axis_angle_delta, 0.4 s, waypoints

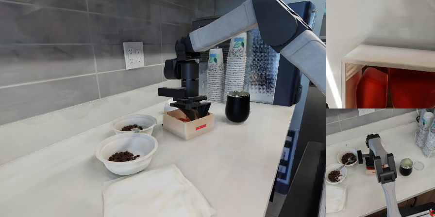R 437 -37 37, -7 9 -99, 99 -11 -8, 43. Camera 103 481 280, 66 -68 -31, -72 -69 -4

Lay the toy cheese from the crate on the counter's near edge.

position: 0.2 0.1 -0.4; rotation: 0.95 -0.31 0.00 0.3; gripper: 4.3
